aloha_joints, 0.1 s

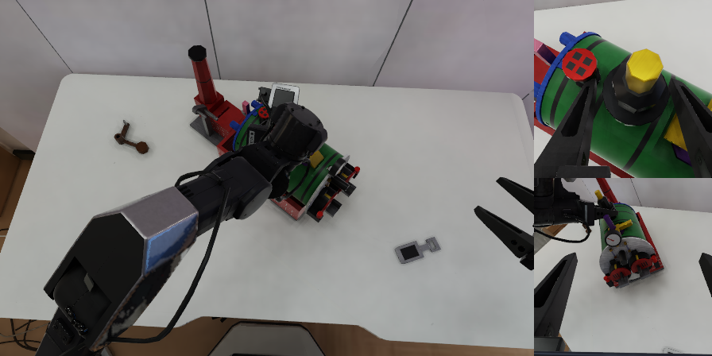R joints -24 94 -20 -55 68 8, 316 -302 279, 71 70 -11, 61 -68 -41, 97. L joints -42 138 -103 6 27 -22, 482 -7 178, 80 -12 -59, -14 -99 0, 59. Camera 146 11 729, 39 1 -92, 4 -100 0
[-0.733, 2.416, -1.804, 0.097, 0.468, -0.384, 0.60, -0.411, 1.645, -0.355, -0.958, 1.184, 0.140, 1.00]

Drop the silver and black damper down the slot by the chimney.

[-0.745, 2.375, -1.759, 0.099, 0.477, -0.394, 0.61, -0.403, 1.641, -0.353, -0.924, 1.164, 0.173, 0.63]
